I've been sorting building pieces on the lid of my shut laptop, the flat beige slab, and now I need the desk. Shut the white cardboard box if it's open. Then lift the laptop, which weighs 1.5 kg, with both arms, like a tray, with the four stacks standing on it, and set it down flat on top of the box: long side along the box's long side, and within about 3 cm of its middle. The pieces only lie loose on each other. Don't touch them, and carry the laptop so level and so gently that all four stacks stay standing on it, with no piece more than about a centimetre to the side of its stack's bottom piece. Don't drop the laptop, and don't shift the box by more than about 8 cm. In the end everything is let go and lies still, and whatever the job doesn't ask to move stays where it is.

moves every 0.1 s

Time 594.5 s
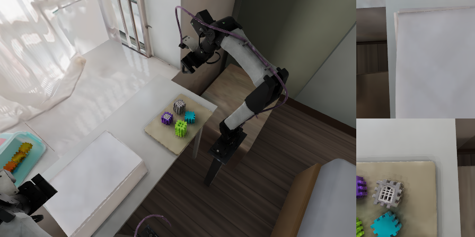C556 R514636411466589530565499576090 L398636272462587530564502577090

R501507503497499499460
R502515505495498498460
R504528509490497498460
R505538510486495498474
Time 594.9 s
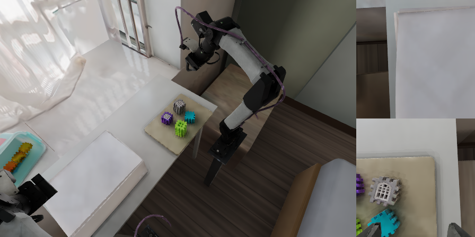C556 R515641413469592525566502575035 L398636272462587530564502577090

R504538509485493499483
R504538507484492501500
R505538505484491504500
R506536504484492505500
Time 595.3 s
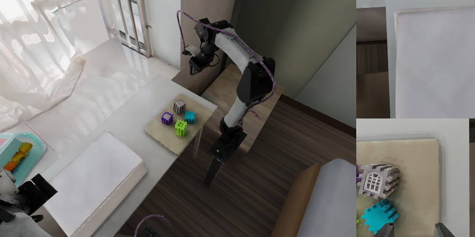C556 R519654418470595508565514575025 L398636272462587530564502577090

R507537502483492508500
R507537500482493510500
R507532498484494510500
R508532496484495513500
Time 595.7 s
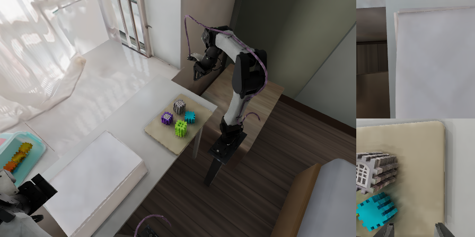C556 R524667422464593492563531572025 L398636272462587530564502577090

R509532495483496517500
R505524493486496515500
R507523494486498518500
R507522493487500521500
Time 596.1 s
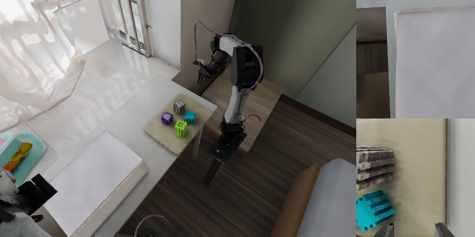C556 R529677423453586480558547566025 L398636272462587530564502577090

R509524492486503524500
R512525492486505526500
R509519493489507527500
R507514494492508528500
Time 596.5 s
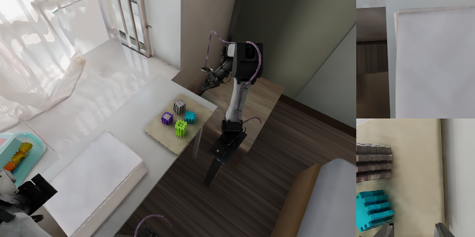C556 R536687423437573474553565554025 L398636272462587530564502577090

R505512494494510527500
R504511494496511525500
R498514493497508520500
R493515493499505515500
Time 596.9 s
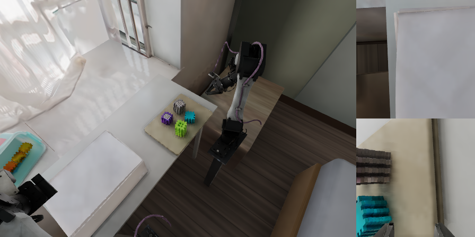C556 R541695421420556480544578545025 L398636272462587530564502577090

R491514494500503511500
R491508494499502509500
R492506495499502507500
R492505494498501506500
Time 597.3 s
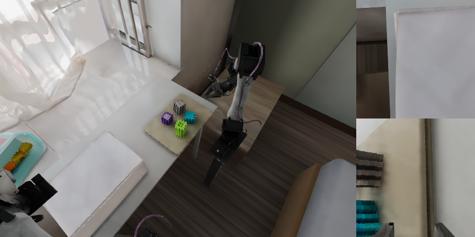C556 R540700421417553483541579546025 L398636272462587530564502577090

R492505492497501505500
R492504491496501505500
R492504491496501505500
R491504491495501505500
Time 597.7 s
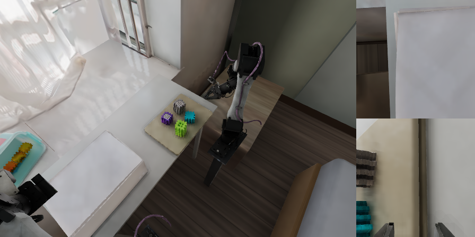C556 R539703420417553484541578547025 L398636272462587530564502577090

R491503491495501505500
R491501491495501505500
R492499491494501505500
R492497492494501505500
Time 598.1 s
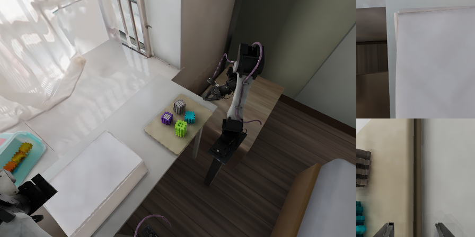C556 R539705420417553484541578548025 L398636272462587530564502577090

R493496492494501505500
R493495492494501505500
R492495491493501505500
R493495491493501505500
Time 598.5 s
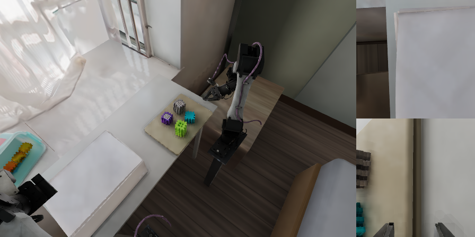C556 R539705420417553485540578548025 L398636272462587530564502577090

R494495492494500504500
R496495493495500503500
R497496495497500502500
R498497497
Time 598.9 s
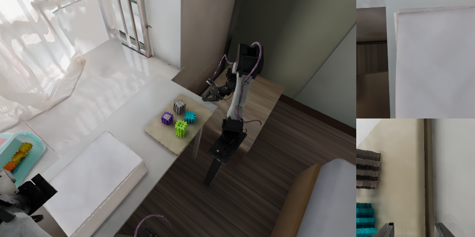C556 R537704418415549483538582543025 L398636272462587530564502577090

hold
hold
hold
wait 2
R499504499501500499492
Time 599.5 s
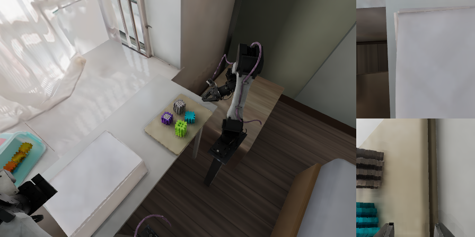C556 R537704417414548482537582543023 L398636272462587530564502577090

R497507496501500499492
R495511494
R494512495
R495512498
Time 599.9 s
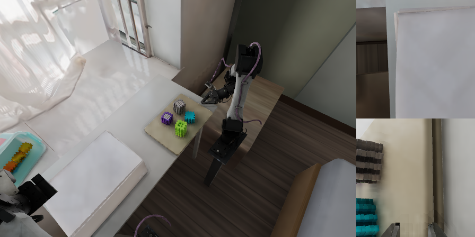C556 R535706414415548480537583542017 L398636272462587530564502577090

R496510500
R497509502
R498507503
R497507501
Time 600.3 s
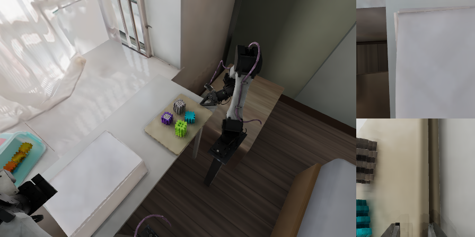C556 R534708413415549481537582544017 L398636272462587530564502577090

R496506499
R496506498
R496505498
R497504499
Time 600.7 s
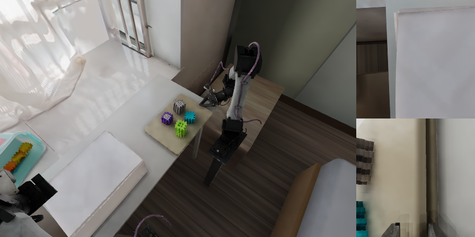C556 R534709412414548482537582544017 L398636272462587530564502577090

R497504498
R497504498
R497504498
R497504498
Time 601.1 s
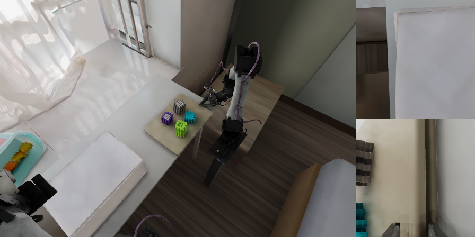C556 R534709413414548483537582543017 L398636272462587530564502577090

R497504498
R497504498
R497504498
R497504498
R497504498
R497504498
R498504498
R498504498
R497504498
R497504498
R498504498500499499483 L501502508502500500460
R498505498500499499483 L501504517503499499460
R497503496498499500489 L504507530506498499474
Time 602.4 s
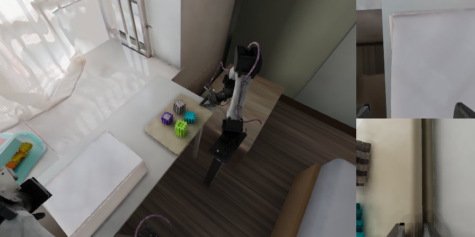C556 R534710413414549484538581544011 L399637275462587532565500576049

R497503497498499499489 L506509538508497498494
R497504497498499499489 L505510538509496498500
R497504497 L505508538509494498500
R497504498 L506507539510493497500
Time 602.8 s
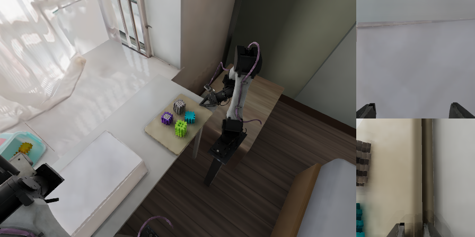C556 R534710413414549484538581544011 L403640287465585539566492575045

R498504498499499500490 L507508539510494497500
R499503502500500500490 L510509539510494496500
R501502506501501500490 L513510539510494496500
R502502509502501500490 L514508538510494496500
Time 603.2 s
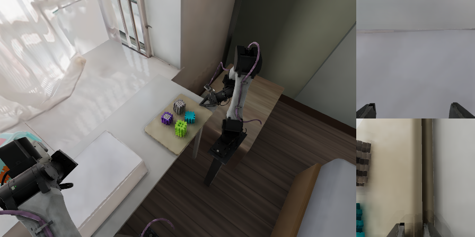C556 R534710413414549484538581544011 L409643300468583546564483575045

R505501514504502500490 L516508537510494495500
R507501519506503500490 L517507536510493495500
R509500523507504501490 L518508535510494495500
R511499528509505501490 L521508533509494494500
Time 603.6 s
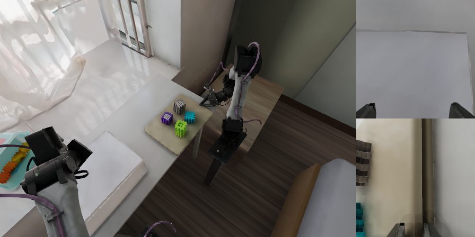C556 R534710413414548483537582544011 L416645309472580552562474574045

R512498531511505500490 L523508533509494493500
R514498535512506500490 L523507531509494493500
R516497537513506500490 L526508530509495493500
R517497538514507500490 L527508528509495492500
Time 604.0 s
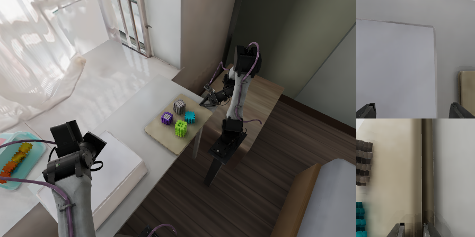C556 R534710413414547481536583542011 L427648320478577559558462572045

R518497540515507500490 L528508527509495492500
R519497540515507499490 L529507526509495492500
R519497541515507499490 L531507524508495491500
R519498540515507499490 L531507523508495491500
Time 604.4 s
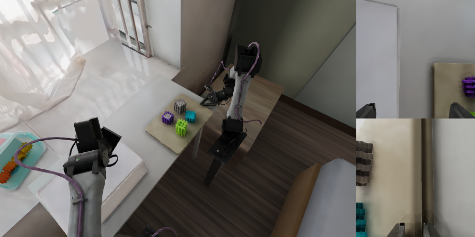C556 R535710414414547482536583542011 L438651327485575565554451569045

R519498540515507499490 L532507521508495491500
R519498539515507499490 L534508520507495490500
R519498540515507498490 L533507518507496490500
R520498540515507498490 L534508517507496490500
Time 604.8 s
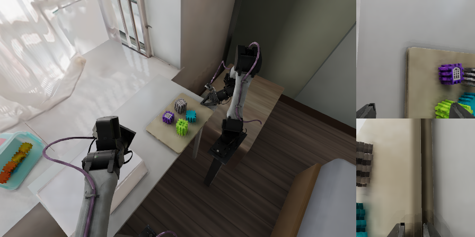C556 R535710415413547482536583542011 L450653331491572569549443566045

R520498540515507498490 L535509516507496489500
R520498540515507498490 L532509514506496490500
R521498540515506498490 L526516518507496491500
R521498540515506498490 L521523522507495491500
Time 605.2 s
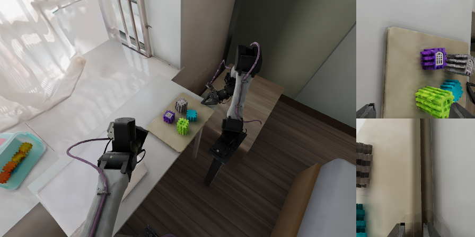C556 R536710416414547482537583542011 L462658335499569573542434563045

R521498539515506498490 L513521519506496494500
R521499538515507498490 L510522522507496495500
R521499538515507498490 L508522525509496495500
R520499537515507498490 L507519522508497496500
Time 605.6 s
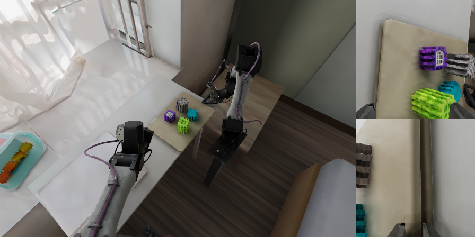C556 R537710417414547482537583542011 L466668340501566575536430562045

R521499538515506498490 L508524523508497496500
R522499539515506498490 L509523526509497496500
R522499538515506498490 L508518523509497497500
R522499538516507498490 L508522524508497496500
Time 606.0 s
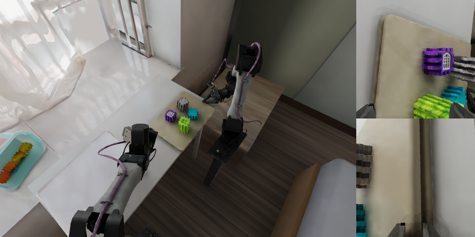C556 R538710418413547482536583542010 L469678346503564577532426559045

R523499538516507497490 L508522525510497496500
R522499537515507497490 L506516521509498497500
R523499538515506497490 L505513515507498498500
R523500538515506497490 L504504512507498498500
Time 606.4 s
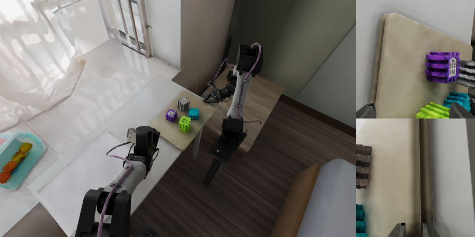C556 R539710419414547482537583542010 L471685351504560580529423556045

R524500538515506497491 L503499510506498498500
R524500538515506497491 L501502506503499499500
R525500538515506497491 L500503503
R526500538516506497491 L500503501
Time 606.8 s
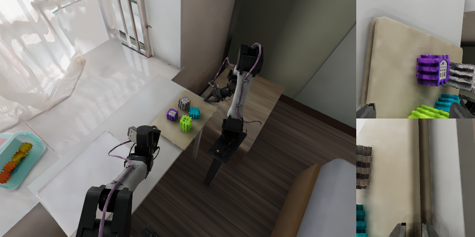C556 R541710421414547482537583541009 L472684352505557582528420553045

R526500538516506497491 L500504501
R526501537516506497492 L499504501
R526501537516506497492 L499504500
R519503524511503497500 L499503500
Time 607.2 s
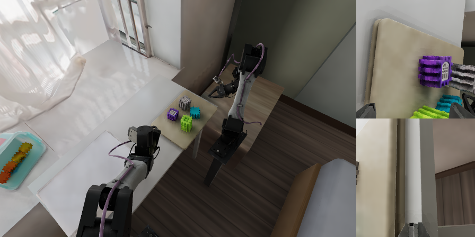C556 R547709429414550492541578547000 L472685353505556582527420553045

R512503512505501498500
R500500500500500500500 L500500500
R500500500
hold
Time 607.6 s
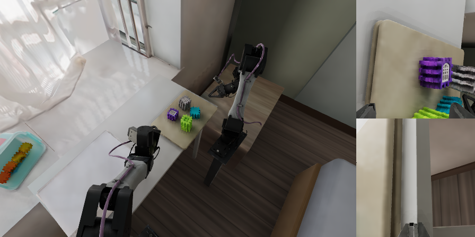C556 R547709429414550492540578548000 L471685353504556583527420553045

R501499501
R502499502
R502500502
R502500502501501500524
R502499502501501500524
R502499502500501500517
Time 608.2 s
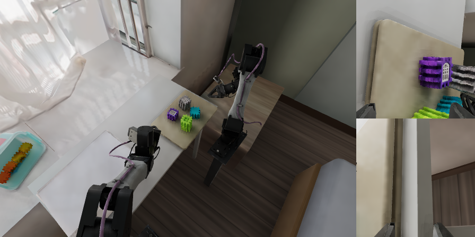C556 R547709429414550492540578548023 L471685353504556583528420553045

R502500502
R502500502
hold
R500499501
R499498500500499500500
R496493496497497499500
R494488492494494499500
R492485490493493499500
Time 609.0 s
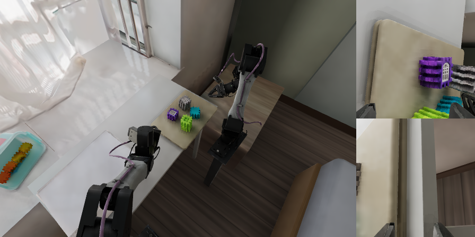C556 R546708429413549490539579546024 L471685353504556583528420553045

R491485487492492499500
R494489488494493498500
R497492491497494498500
R500495494499495497500
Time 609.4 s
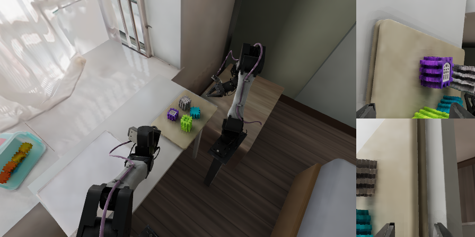C556 R544705427413547484537583542024 L471685353504557582528420554045

R500496495501496497500
R500497496501496498500
R500497496501496498500
R500497497502497498500
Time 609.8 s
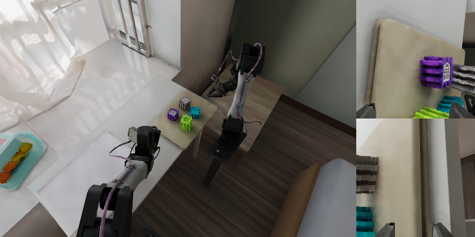C556 R544705426414548482537583542024 L471685353504557582528420554045

R501497499502498498500
R501498500
hold
hold
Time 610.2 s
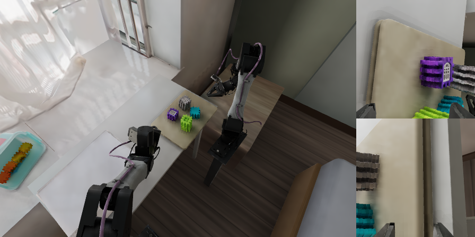C556 R545704426415550482538581544024 L471685353504557582528420554045

hold
R497504497499500501493
R496507494499500501493
R493511490
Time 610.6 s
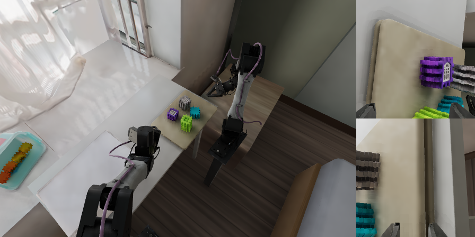C556 R544705425415549481537582544017 L471685353504557582528420554045

R492514488
R493512493
R494511496501500500500
R495510499
